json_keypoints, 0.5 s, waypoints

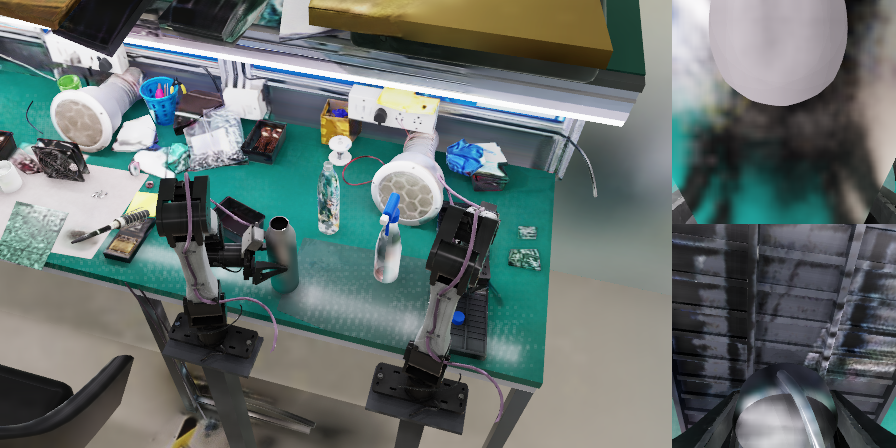R 282 -289 43, -1 1 -100, 19 -98 -1, 46. L 206 141 112, 34 -93 -12, -94 -34 -1, 71. Camera -610 -218 1260, 63 17 -76, 27 -96 0
{"right": {"points": [283.6, -290.2, 162.5, 275.8, -256.9, 42.9, 288.0, -321.4, 42.2]}, "left": {"points": [165.7, 253.0, 126.8, 163.4, 125.6, 112.1, 248.7, 156.2, 112.7]}}

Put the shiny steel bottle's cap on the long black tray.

{"right": {"points": [283.5, -290.3, 162.3, 279.7, -279.1, 42.5, 283.5, -299.2, 42.2]}, "left": {"points": [164.8, 252.9, 127.5, 181.8, 132.4, 112.8, 228.8, 149.4, 112.7]}}
